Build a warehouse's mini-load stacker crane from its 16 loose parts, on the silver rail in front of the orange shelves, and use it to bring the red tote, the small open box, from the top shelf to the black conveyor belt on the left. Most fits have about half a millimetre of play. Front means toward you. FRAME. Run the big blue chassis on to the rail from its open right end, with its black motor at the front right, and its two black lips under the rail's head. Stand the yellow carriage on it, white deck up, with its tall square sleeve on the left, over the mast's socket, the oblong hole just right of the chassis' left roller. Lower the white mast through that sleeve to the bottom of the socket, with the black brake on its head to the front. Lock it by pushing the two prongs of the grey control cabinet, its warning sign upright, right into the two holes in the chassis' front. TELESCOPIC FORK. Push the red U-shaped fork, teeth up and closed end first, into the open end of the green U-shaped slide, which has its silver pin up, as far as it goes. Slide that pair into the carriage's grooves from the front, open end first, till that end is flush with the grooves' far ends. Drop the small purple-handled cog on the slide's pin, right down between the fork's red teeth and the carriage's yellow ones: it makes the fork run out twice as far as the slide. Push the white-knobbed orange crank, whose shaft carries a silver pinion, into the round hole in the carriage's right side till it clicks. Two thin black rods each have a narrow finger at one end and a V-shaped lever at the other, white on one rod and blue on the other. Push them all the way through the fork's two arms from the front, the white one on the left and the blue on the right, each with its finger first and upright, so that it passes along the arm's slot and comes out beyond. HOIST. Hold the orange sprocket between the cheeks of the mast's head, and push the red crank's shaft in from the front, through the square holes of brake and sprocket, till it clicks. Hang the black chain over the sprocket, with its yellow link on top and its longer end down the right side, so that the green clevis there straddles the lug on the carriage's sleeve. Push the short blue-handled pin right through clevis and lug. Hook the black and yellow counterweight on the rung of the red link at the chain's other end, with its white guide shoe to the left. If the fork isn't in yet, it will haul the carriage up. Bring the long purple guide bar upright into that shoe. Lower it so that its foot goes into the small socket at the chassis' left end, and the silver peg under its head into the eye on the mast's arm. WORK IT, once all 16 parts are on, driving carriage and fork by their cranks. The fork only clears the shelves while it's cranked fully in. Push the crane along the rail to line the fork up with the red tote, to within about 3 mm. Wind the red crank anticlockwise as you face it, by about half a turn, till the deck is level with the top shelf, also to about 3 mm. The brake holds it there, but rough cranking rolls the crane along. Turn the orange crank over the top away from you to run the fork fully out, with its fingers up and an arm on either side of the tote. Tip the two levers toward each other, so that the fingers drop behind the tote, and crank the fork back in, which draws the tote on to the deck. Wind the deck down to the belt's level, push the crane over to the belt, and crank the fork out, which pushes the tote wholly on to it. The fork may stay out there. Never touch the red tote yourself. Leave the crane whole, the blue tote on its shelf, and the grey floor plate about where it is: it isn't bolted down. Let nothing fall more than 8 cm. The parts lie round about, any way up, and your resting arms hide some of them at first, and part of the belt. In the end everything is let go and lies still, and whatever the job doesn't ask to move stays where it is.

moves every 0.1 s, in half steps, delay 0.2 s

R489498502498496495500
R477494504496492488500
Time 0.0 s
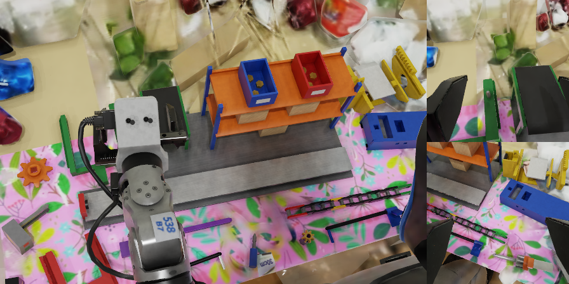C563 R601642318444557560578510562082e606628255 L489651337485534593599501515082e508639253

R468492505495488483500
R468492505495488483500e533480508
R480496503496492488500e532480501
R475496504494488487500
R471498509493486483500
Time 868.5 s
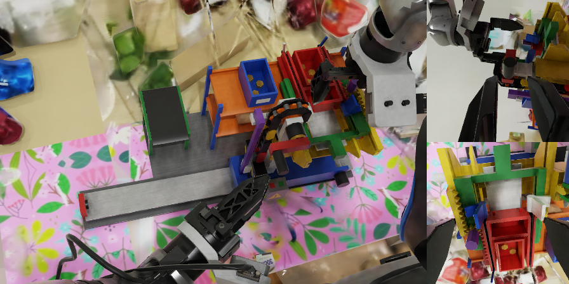C563 R559635336497600498401497487078e598580315 L530630305571487569513599505026e472603258

R485486505502498505500
R485486505502498505500
R485486505502500505500
R485486505504498506500
R485486505504498506500
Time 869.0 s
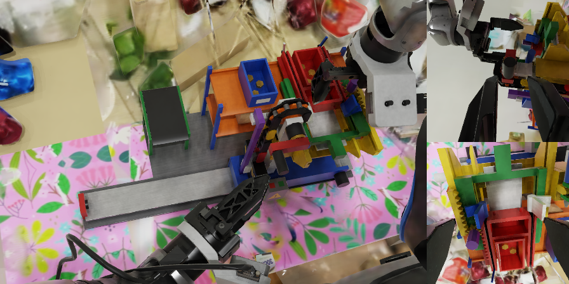C563 R559635335497600498401497487078e598580315 L530630305571487569513599505026e472603258

R485486505504498506500
R485486505502500505500
R485486505502500505500
R485486505502500505500
R485486507504500506500
R485486507504500506500
R485486505504498506500
R485486505502498505500
R485486505502498505500
R485486505502500505500
R485486505504498506500
R485486505504498506500
R485486505504498506500
R485486505
R485486505
R485486505
R485486505
R483490507
R483494507
R487500506501498504500
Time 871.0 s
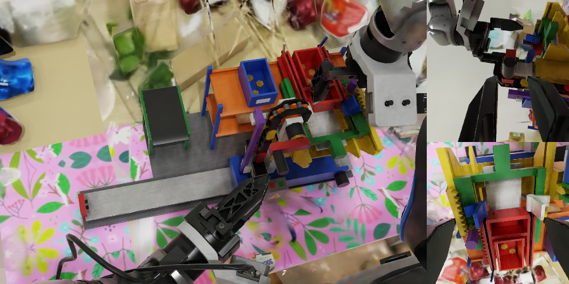C563 R558634336496600498401496487078e597580315 L530630305571487569513599505026e472603258

R489502507
R490504505499496502500
R490504505
R492502504
R495500502
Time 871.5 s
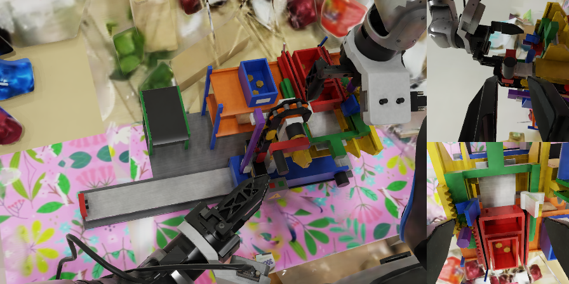C563 R557635336495600498401495485078e596581315 L530630304571487569513599505026e472603258

R495498502
R495498502
R495498502
R494498500
R494498500
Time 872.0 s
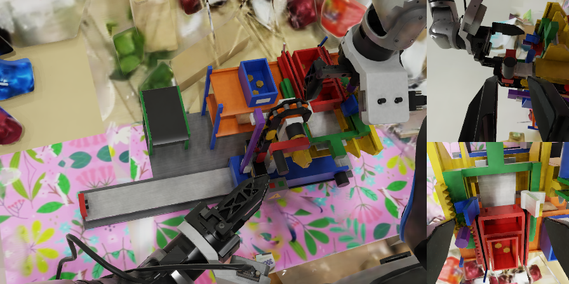C563 R557635337495600498401495485078e596581316 L530630304571487569513599505026e472603258

R494498500
R494498500
R494498500
R494498500
R496496501
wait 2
R497502501
R497506501
R497510501
R498506499
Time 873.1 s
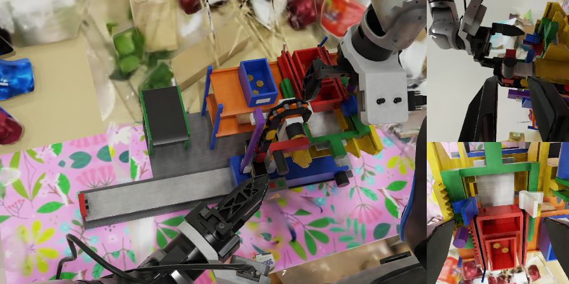C563 R556636337495600498401494484078e596581316 L530630304571487569513599505026e472603258

R499506502501500503500
R499508502
R500510500
R500506500
R498506499
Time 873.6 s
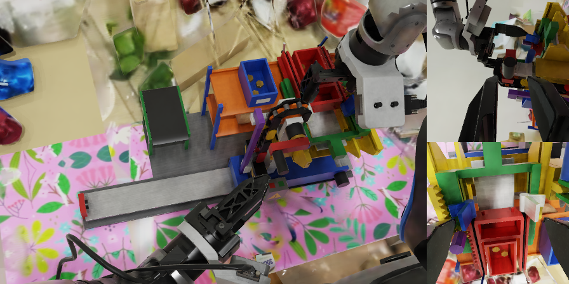C563 R556638337494600498401494484078e596582316 L530630304571487569513599505026e472603258

R498506499
R498508499
R498508499
R498506499
hold
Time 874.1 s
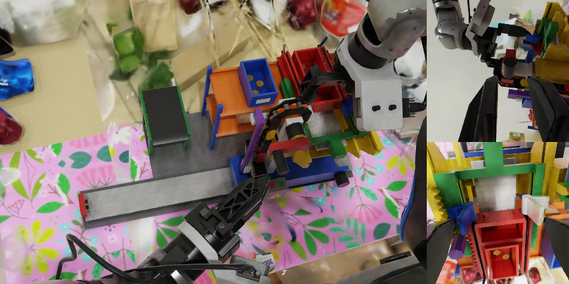C563 R556639337494600498401493484078e596583316 L530630304571487569513599505026e472603258

hold
hold
R498500499499500502495
R500500500500500500495
R500500500500500500495
R500500500500500500495
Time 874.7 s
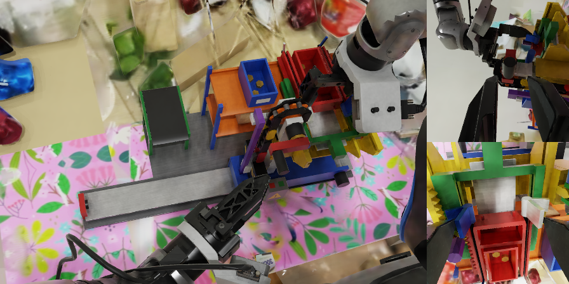C563 R556640337493600498402493484075e596583316 L530630304571487569513599505026e472603258

R500500500500500500495
R500500500500500500495
R500500500500500500495
R500500500500500500495
R500500500500500500495
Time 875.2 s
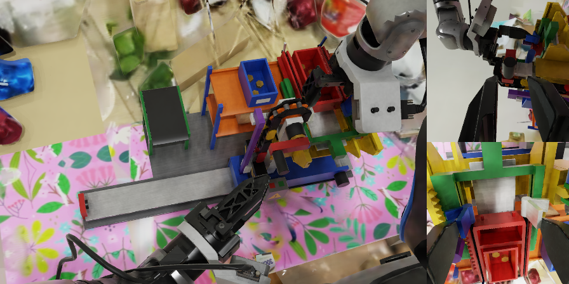C563 R556640337493600498402493484066e596583316 L530630304571487569513599505026e472603258

R500500500500500500495
R500500500500500500495
R500500500500500500495
R500500500500500500495
R500500500500500500495
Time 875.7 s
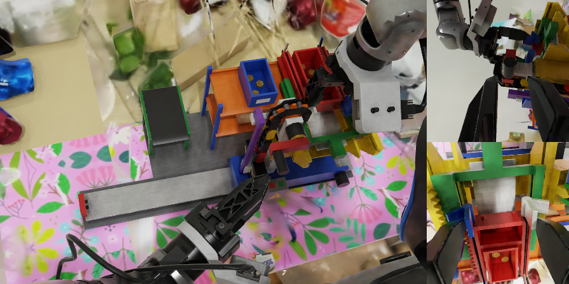C563 R556640337493600498402493484058e596583316 L530630304571487569513599505026e472603258

R500500500500500500495
R500500500500500500495
R500500500500500500495
R500500500500500500495
R500500500500500500495
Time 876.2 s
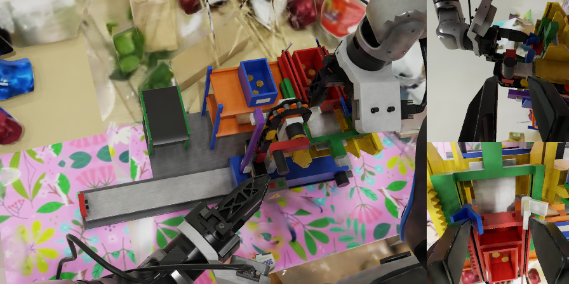C563 R556640337493600498402493484049e596583316 L530630304571487569513599505026e472603258

R500500500500500500495
R500500500500500500495
R500500500500500500495
R500500500500500500495
R500500500500500500495
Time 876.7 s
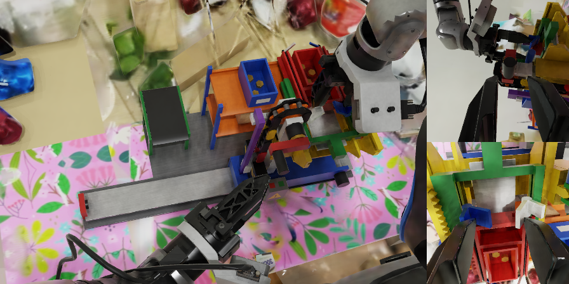C563 R556640337493600498402493484040e596583316 L530630304571487569513599505026e472603258

R500500500500500500495
R500500500500500500495
R500500500500500500495
R500500500500500500495
R500500500500500500495
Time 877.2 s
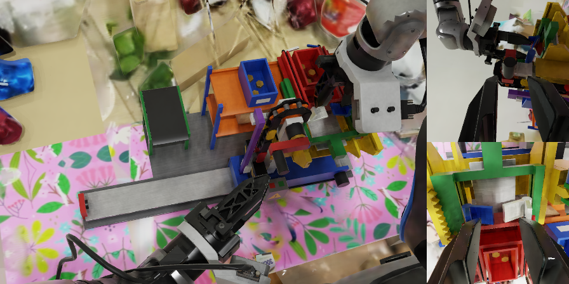C563 R556640337493600498402493484032e596583316 L530630304571487569513599505026e472603258

R500500500500500500495
R500500500500500500495
R500500500500500500495
R500500500500500500495
R500500500500500500495
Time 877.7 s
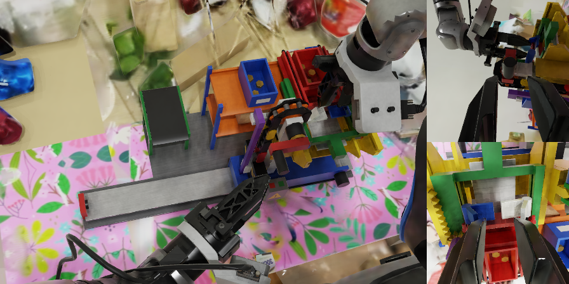C563 R556640337493600498402493484023e596583316 L530630304571487569513599505026e472603258

R500500500500500500495
R500500500500500500495
R500500500500500500495
hold
hold
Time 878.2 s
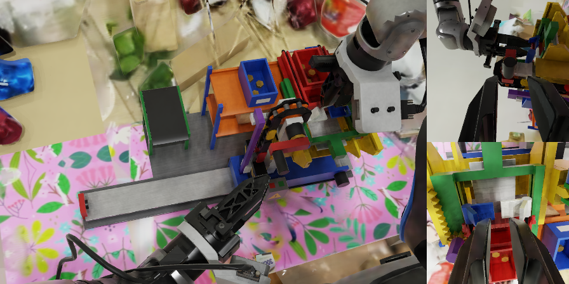C563 R556640337493600498402493484014e596583316 L530630304571487569513599505026e473603258

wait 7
R502488501 L505498504501500492500
R502478501 L508498507504500484500
R503470503 L509498512503500480500
R501466498 L506498513503498480500
R511476500496504505500 L504496512503498486500
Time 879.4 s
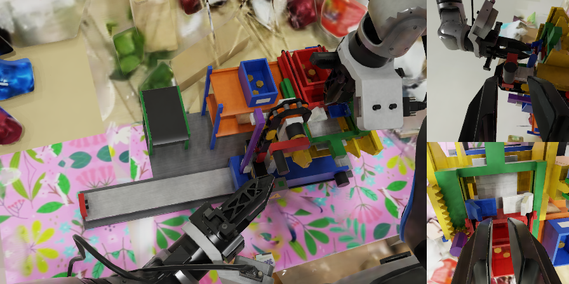C563 R557637337494600500401494484013e596582315 L532630305571481568520598506026e473605259

R523484500497508508500 L503496510502498494500
R528490499497510509500 L501496509
R528492499498510512500 L504496508
R526494499496508511500 L505496510
R520494499497506509500 L504496508
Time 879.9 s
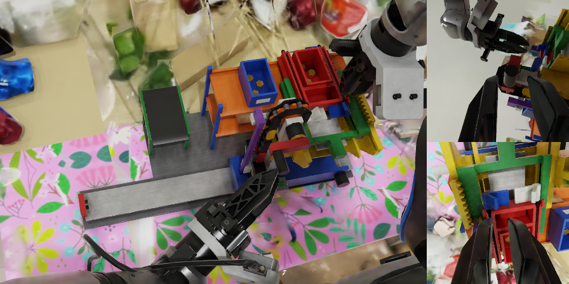C563 R562634338490599499401490491013e601580313 L533630306570477568526596506026e475608261

R520496497498508510500 L504494508
R524498498497512514500 L505494510
R529498498497514514500 L507494511
R528498499499512515500 L507494511
R520498499498510510500 L505494508
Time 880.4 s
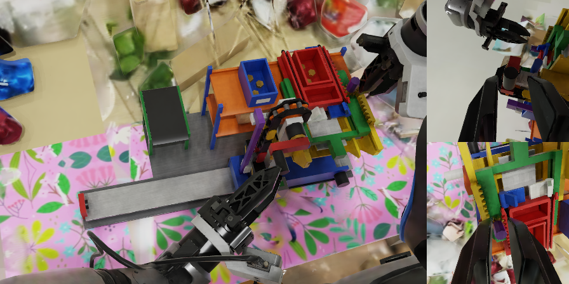C563 R568634338481598499402481500013e607580310 L534630308569477568526596506026e475608262

R520500499498510512514 L504494508
R522502497497512514514 L504494508
R532502499498516516507 L504494508
R525500501499516515500 L504494508
R525502501499516515500 L504494508
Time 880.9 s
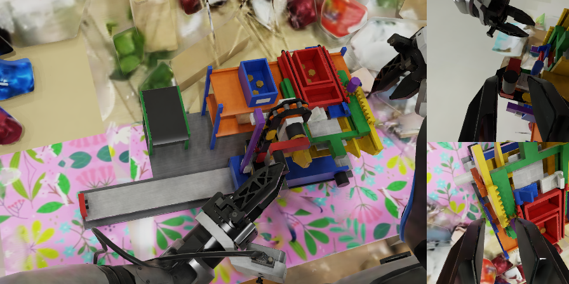C563 R574634338472596500405472510026e612580306 L535630308569477568526596506026e475609263

R526504499498518516500 L504494508
R532506499498520518500 L504494508
R521502501499514515500 L502494505
R519504501499516515500 L502494505
R524506498498520518500 L501494504
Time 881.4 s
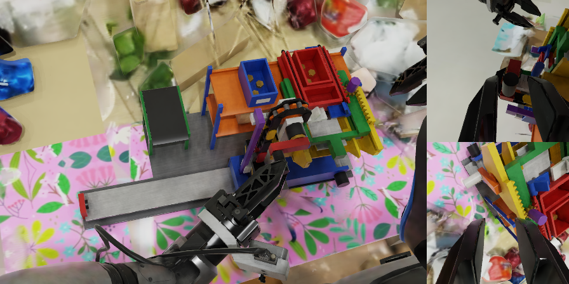C563 R580635338461592503411462523026e617580301 L536630309569477568526596506026e476609263

R529508498498522518500 L501494504
R525510496497524520500 L501494504
R525514496496526522500 L501494504
R523512496496522518500 L501494504
R522514497498524518500 L501496503
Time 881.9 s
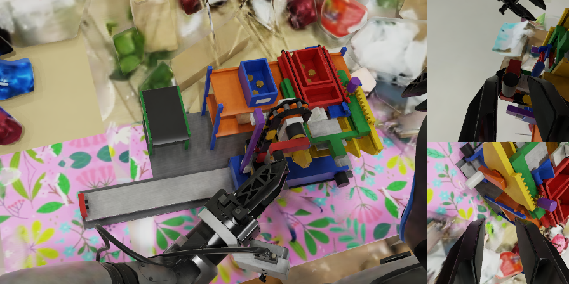C563 R584638337449585509422449537026e620580298 L536629309569477568526596507026e476609263

R524518494496528522500
R519518494496522516500
R517518495498524516500
R517522493497528520500
R516522491496522516500
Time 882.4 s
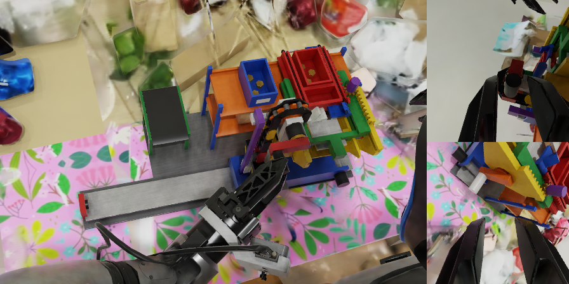C563 R587641336439577517438439549026e621581295 L536629310569476568526596507026e476609264

R510520491496522516500
R506526489496524518500
R505526487494522517500
R502522490496522518500
R502522490496522516500
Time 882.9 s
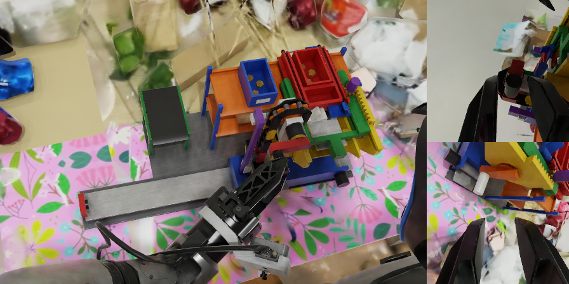C563 R588646334432569526455433560026e622583294 L536629310569476568526596507026e476609264

R500524487495522515500
R501520492495518513500
R499518491496514511500
R499518491495512507500
R502518490496512505500e506514489
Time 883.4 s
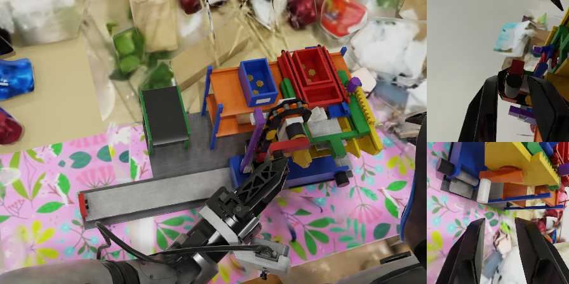C563 R587650333428561534471430565026e623586294 L536629310569476568526596507026e476609264

R500518489496512505500e506514489
R495510496498510506500
R493504502500508506500
R498510495498508506500
R499512491496508505500
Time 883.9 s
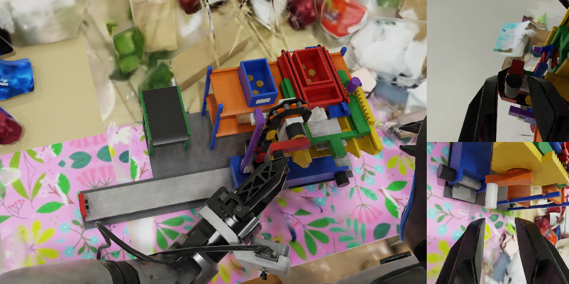C563 R585652331428558538478429567026e623589293 L536629310569476568526596507026e476609264

R499512491497508503500
R502514490496508505500
R502514490494508504500
R501514492495506502500
R503512497496504499500
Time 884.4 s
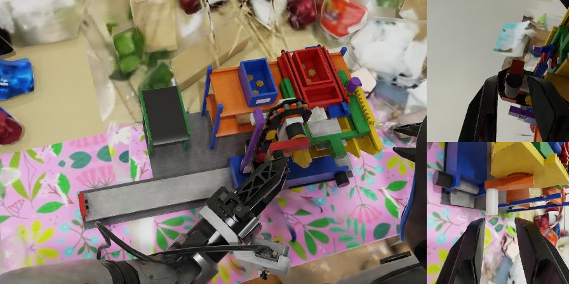C563 R583654331427555540484428568026e623590293 L536629310569476568526596507026e476609264

R501514496
R501514496
R503512499
R505510498
R506508496
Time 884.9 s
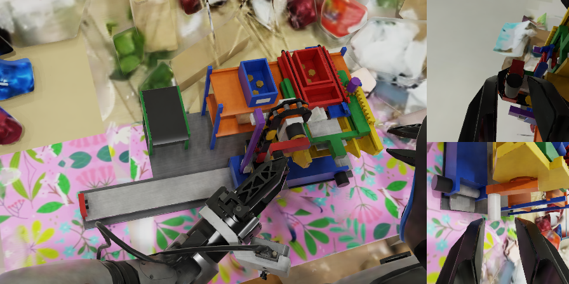C563 R582655331427555541484428568026e623592293 L536629310569476568526596507026e476609264

R506506494
R506506494
R506506494
R506506494
R506506494
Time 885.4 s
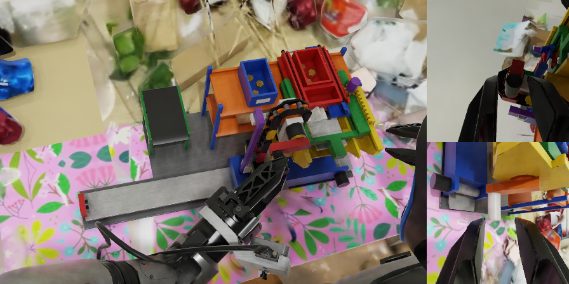C563 R582656332427555541484428568026e623592294 L536629310569476568526596507026e476609264

R506506494
R506506494
R506506494
R506506494
R506506494
R505506491
R505506491
R505504493
R506504494
R507506492
R505506491
R505504493
R506504494
R507506492
R507506492
R506506494
R507506492
R507506492
R507506492
R507506492
R507506492
R507506492
R507506492
R506506494
R506504494
R504502495
R504502495
R504502495
R505502498
R505504498
R506504496
R506502496
R503502497
R503502497
R503502497
R501506498 L500500500500500500482
R496508499 L500500500500500500482
R496510501 L500500500500500500491
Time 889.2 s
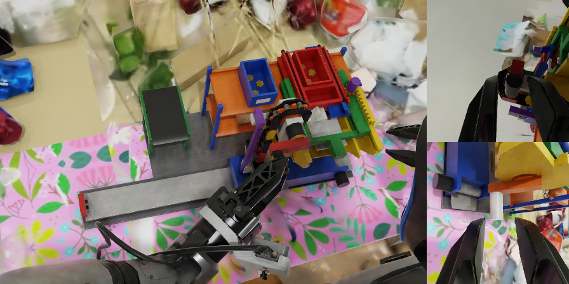C563 R582656331427555541485429569026e623592294 L536629310569476568526596507017e476609264

R495510502
R494508504
R496508505
R497506503 L500500500500500500505
R495508502
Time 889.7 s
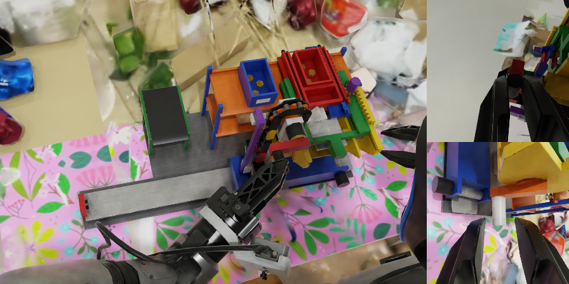C563 R581657332427555541485429569026e622594294 L536629310569476568526596507012e476609264

R495508502
R492508504
R496506505
R496506505
R497506503
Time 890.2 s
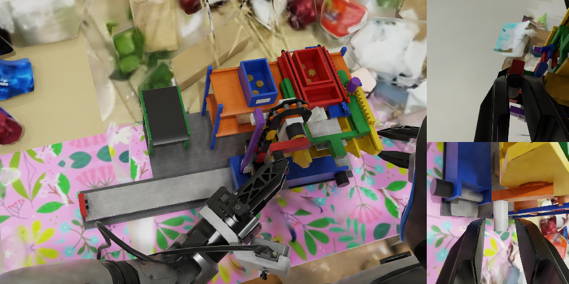C563 R579659332427556541485429569026e622595295 L536629310569476568526596507012e476609264

R496506505
R496504505
R499504504
R499502502
hold
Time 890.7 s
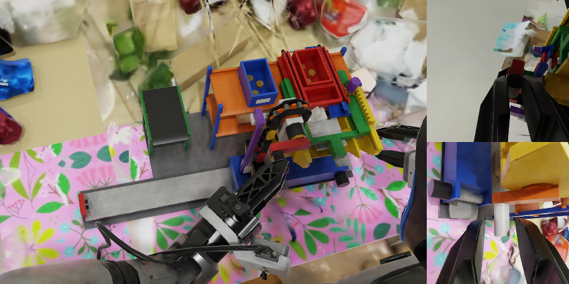C563 R578660333428556541484429569026e622596295 L536629310569476568526596507012e476609264

hold
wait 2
R499500502498500499482
R500500500498500499482
R500500500500500500491
hold
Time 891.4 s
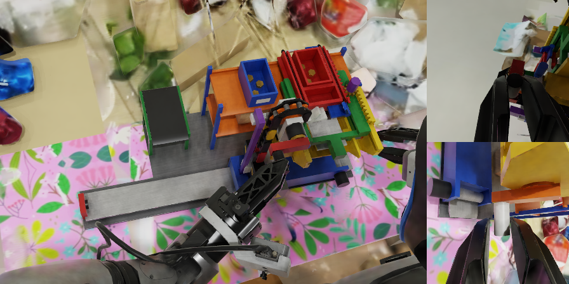C563 R578660333428556541484430569012e621596295 L536629310569476568526596507012e476609264

hold
hold
R501500498500500500506
hold
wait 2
R499502502
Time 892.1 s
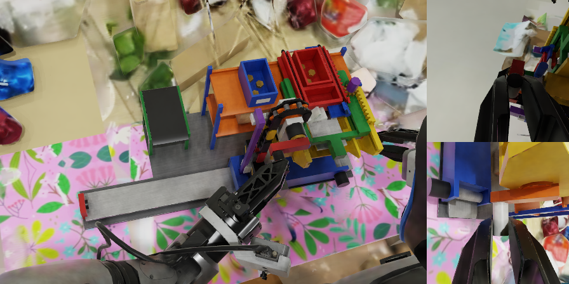C563 R578660333428556541484430569012e621596296 L536629310569476568526596507012e476609264

R497502508
R495502513
R495502515
R495500519
R494498521
R494496523
R494492523
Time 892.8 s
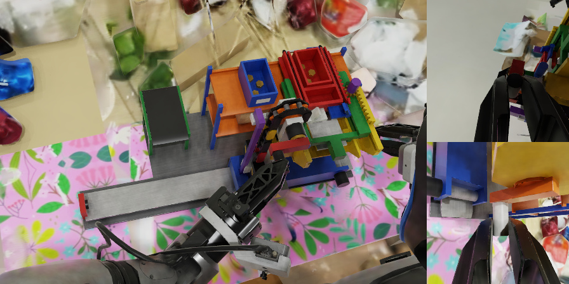C563 R577660336428556541484430569012e620597297 L536629310569476568526596507012e476609264

R494488523
R494484523
R494480523
R494476523
R495472519
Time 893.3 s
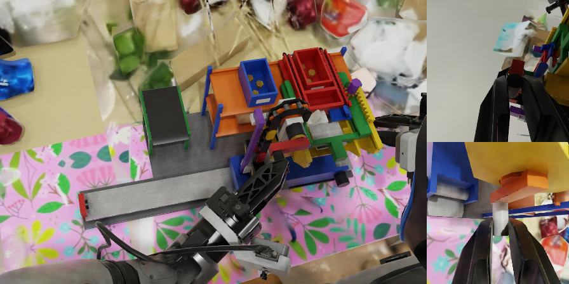C563 R577659340429558539483431570012e620597298 L536629310569476568526596507012e476609264

R495468519
R495464515
R495468509
R496470505
R497470503
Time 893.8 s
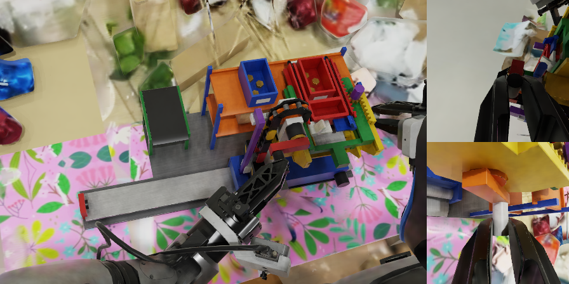C563 R577654342429557540484431570012e620594298 L536629310569476568526596507012e476609264

R496472499
R498474495
R499476491
R500478489
R501480485
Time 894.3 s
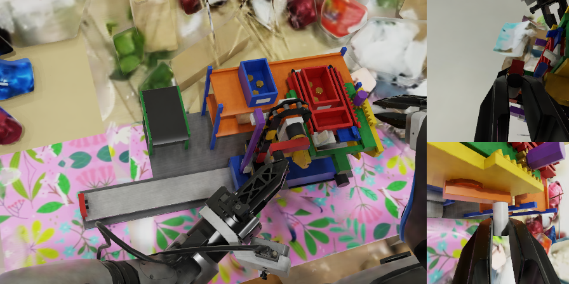C563 R577649341428557541484430570012e621590296 L536629310569476568526596507012e476609264

R502484484
R502488482
R503492480
R501496485
R501498485
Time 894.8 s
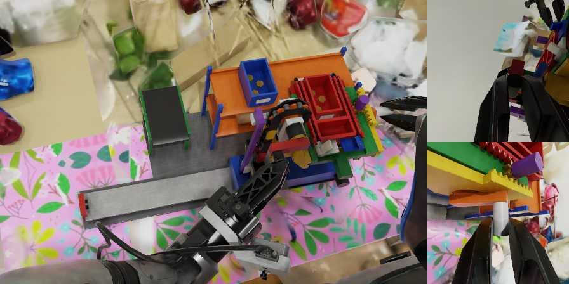C563 R577646338428556541485430570012e623587294 L536629310569476568526596507012e476609264

R503500486
R504500484
R504502484
R504504484
R504506484
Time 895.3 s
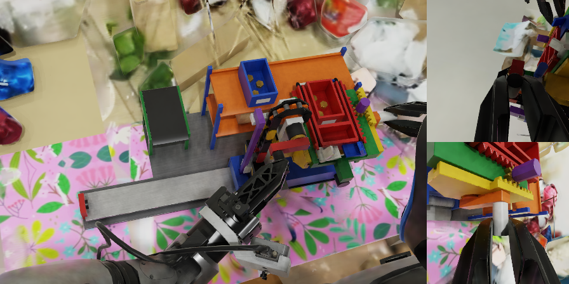C563 R578645336428555542486429569012e623585293 L536629310569476568526596507012e476609264

R503506486
R503508486
R504510484
R504510484
R504512482
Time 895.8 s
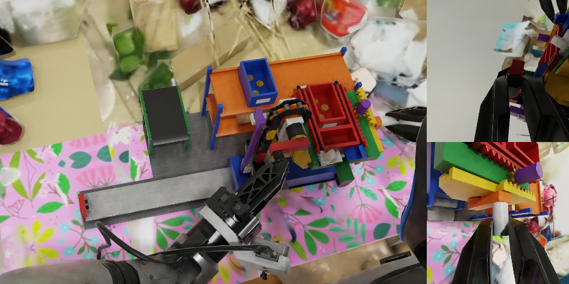C563 R578645334428555543487429569012e623585292 L536629310569476568526596507012e476609264

R504512484
R504514484
R504514484
R503514486
R502512488
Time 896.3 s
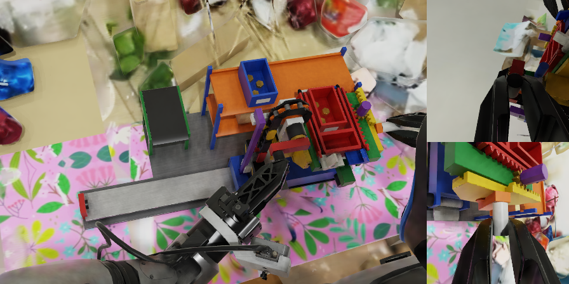C563 R579647332428555542486429569012e624585292 L536629310569476568526596507012e476609264

R502512490
R502512488
R502512490
R503510492
R502508494
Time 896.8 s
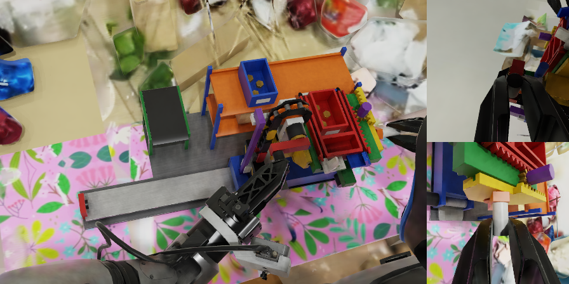C563 R579648331428555542486429569012e624585292 L536629310569476568526596507012e476609264

R502508494
R500506494
R500506494
R502508494
R502506494
R502506494
R500506494
R502506494
R502506494
R502506494
R502506494
R502506494
R501506496
R501504496
R501504498
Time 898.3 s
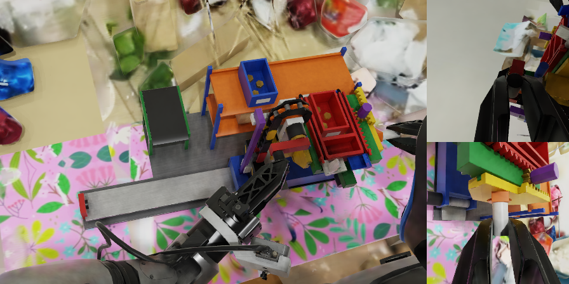C563 R579648330428556542486429569012e624585292 L536629310569476568526596507012e476609264

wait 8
L500498500
R500504500 L500496500
R500506500 L500490500
R500508500 L502486501
R499508502 L504482501
